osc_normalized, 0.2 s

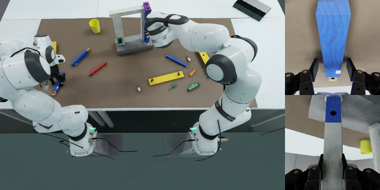R 631 -36 183, 62 48 -62, -62 79 -1, 29. L 302 588 14, -42 8 -91, -19 -98 0, 57. Camera -226 3 1034, 40 0 -92, -1 -100 0

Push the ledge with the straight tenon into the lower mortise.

[0.001, -0.002, -0.001, 0.000, 0.000, 0.000, 0.99, -0.001, 0.000, -0.006, 0.000, 0.000, 0.000, -0.21]
